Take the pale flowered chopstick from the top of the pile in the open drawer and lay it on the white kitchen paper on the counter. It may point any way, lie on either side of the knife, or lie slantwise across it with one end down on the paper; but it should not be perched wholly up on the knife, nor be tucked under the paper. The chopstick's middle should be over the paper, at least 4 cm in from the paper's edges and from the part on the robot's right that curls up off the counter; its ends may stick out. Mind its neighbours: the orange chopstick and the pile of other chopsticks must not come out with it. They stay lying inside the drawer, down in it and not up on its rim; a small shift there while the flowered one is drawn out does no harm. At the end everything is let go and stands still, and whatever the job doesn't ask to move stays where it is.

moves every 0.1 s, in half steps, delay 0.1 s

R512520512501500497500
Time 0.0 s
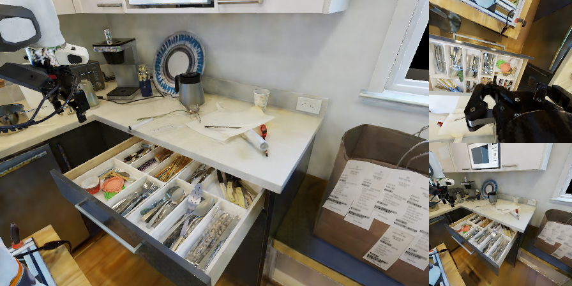C532 R390578408488598513409484538087e355512288

R524538522505498496500
R543570539507498492489
R558594552508496489488
R573618565508494485483
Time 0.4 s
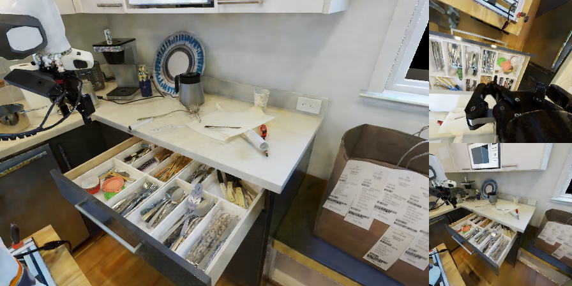C532 R394585413490598517409485538076e357511291

R585634573509494482491
R593642575510494480484
R597646578510492480491
R598646580510492480484
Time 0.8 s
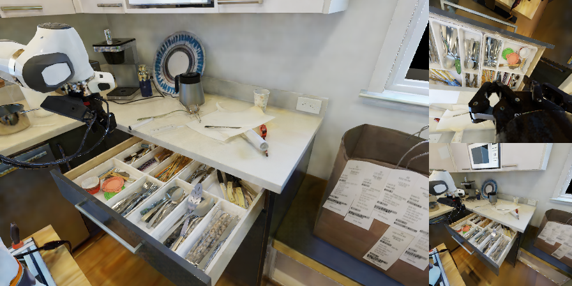C532 R405605425498597523407489535058e363507305

R597644583510492480491
R596646585510492480485
R596646585510492480492
R595646588511492481485
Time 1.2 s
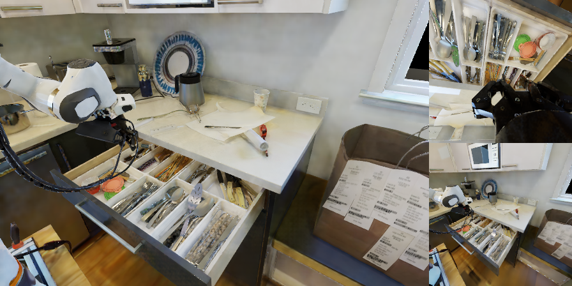C532 R419626436507595530406497533039e374506325

R595646594511492481491
R595642597512492483485
R595640597513494485492
R584624589511496486490
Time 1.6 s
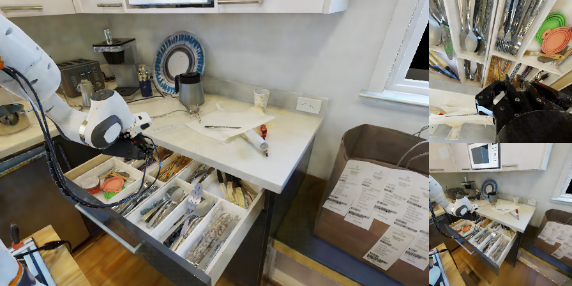C532 R431647447514592536404504529022e388513348

R574610582510496489495
R555582569508496489494
R543558557507498492500
R530532539506498493500
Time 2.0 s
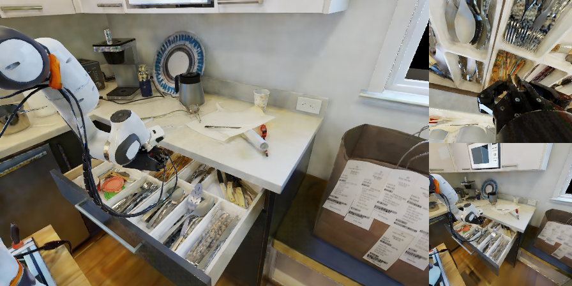C532 R440662455518590540404507528015e396523363

R519512526
R510500517
R508494512
R508492507
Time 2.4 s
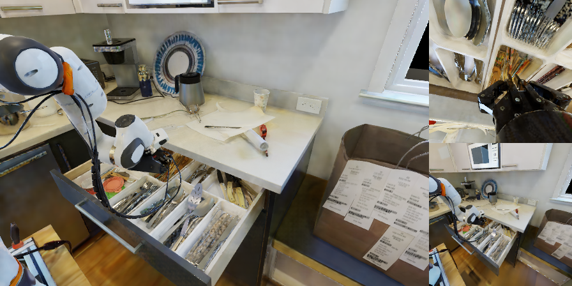C532 R441664458519589541404508528015e398527367

R506496504
hold
hold
hold
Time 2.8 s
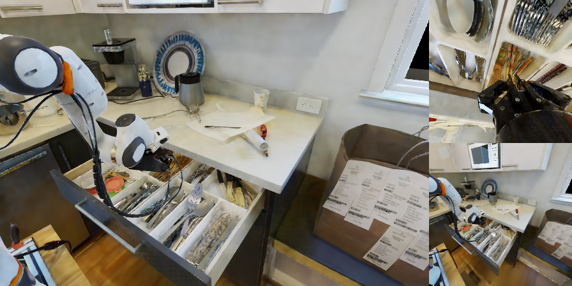C532 R442663459520589542404509527015e398527367

hold
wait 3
R499506503
R498510505497498499500
R499512507
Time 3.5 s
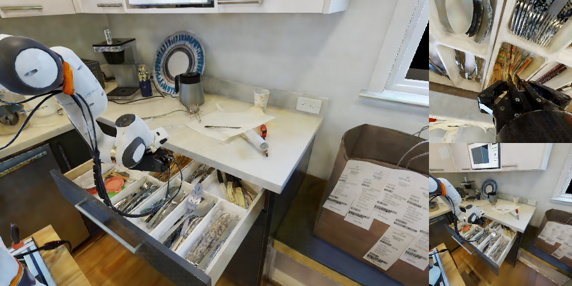C532 R442664459520589541404509527015e398527368

R501516511497496499500
R501518511497494499500
R502516510498494496500
R502518508
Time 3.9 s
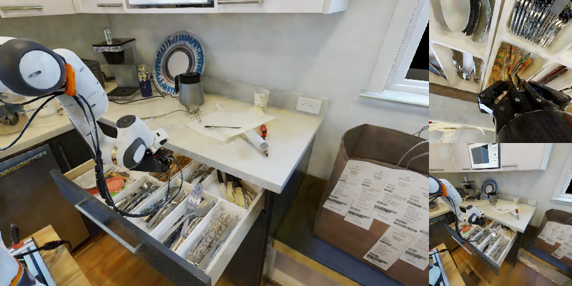C532 R442666460520589541404509526015e397528369

R502518508
R501518506
R503518505
R504518505
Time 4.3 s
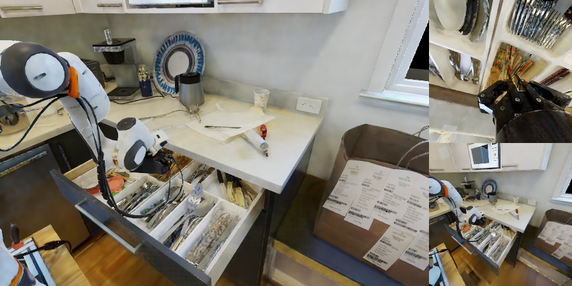C532 R441669460520589541404510525015e398530371

R504514503
R504516503
R504516503
R504518503
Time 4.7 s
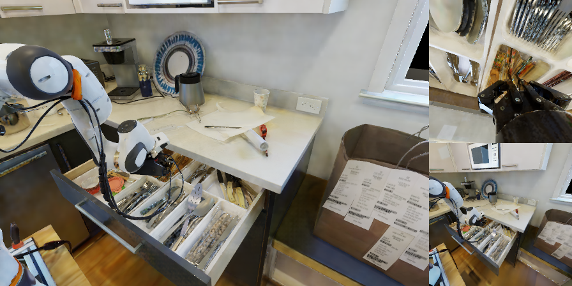C532 R442671460520589541404510525015e398532373

R501520502
R501522502
R504522500
R505520497
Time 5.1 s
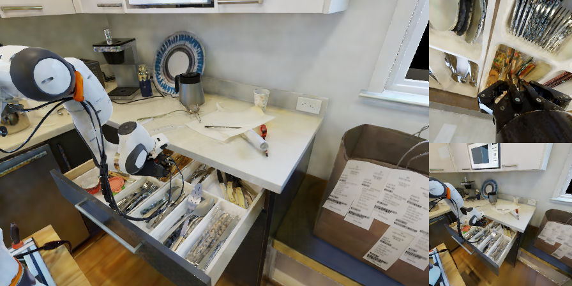C532 R441672461520588542404511525015e398533374

R503520496
R503520496
R500500500500500500500
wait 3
R500500500500500500485
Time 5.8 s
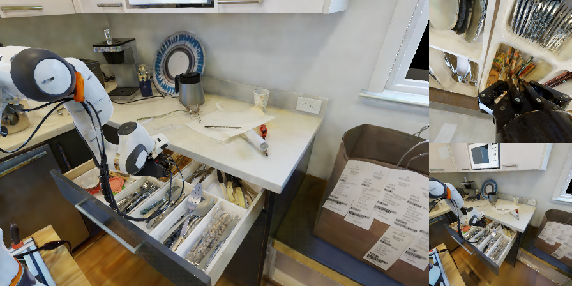C532 R442672461521588542404511525015e398533374

R500500500500500500485
R500500500500500500488
R500500500500500500494
R500500500500500500494
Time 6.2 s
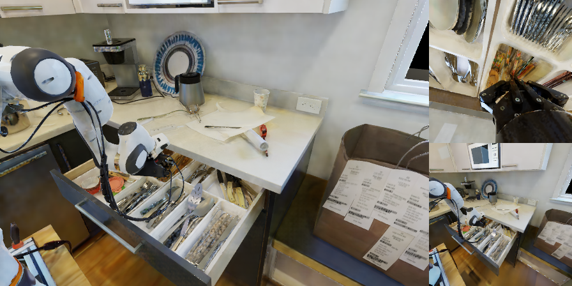C532 R442672461521588542404511525006e398533374

R500500500500500500494
hold
hold
hold
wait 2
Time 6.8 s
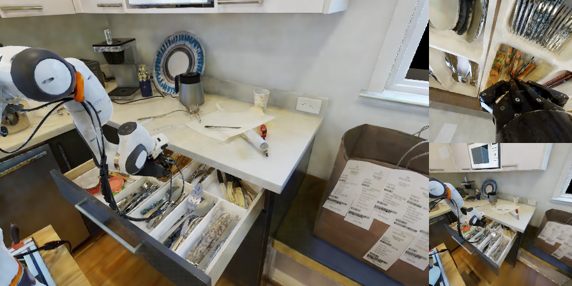C532 R442672461521588542404511525006e398533374

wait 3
R498484501
R498468501
R498452501
R497436499
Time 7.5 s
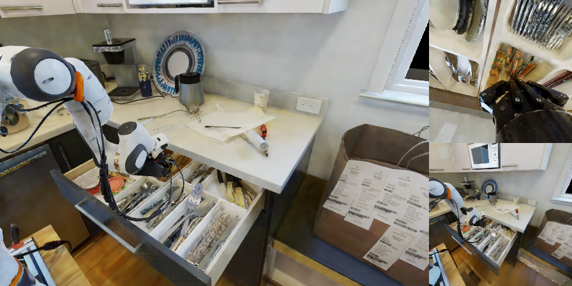C532 R442670462521588543404511525006e398532373

R496430491
R491430480
R482444453
R478458426495500503494
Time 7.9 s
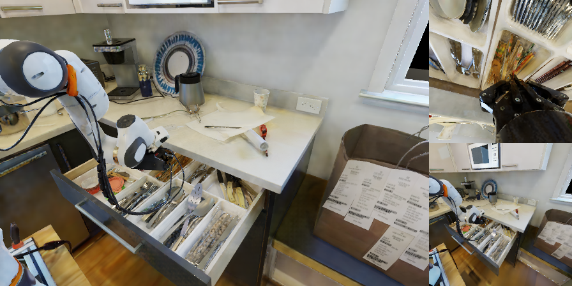C532 R442662463522587545404511525006e396528369

R472470385492500502494
R466474359494500501494
R461468333
R457464317496500497494
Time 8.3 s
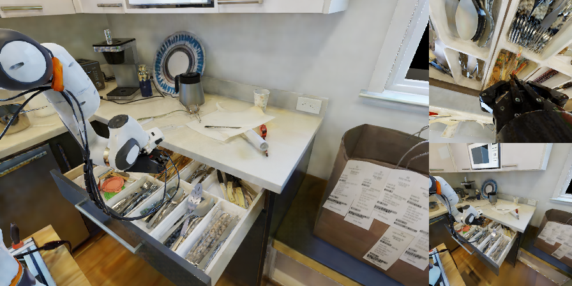C532 R438661449521588543404511524006e394521362

R461422335497502499494
R465382360498506501494
R474338413503510505494
R483314446503514507494
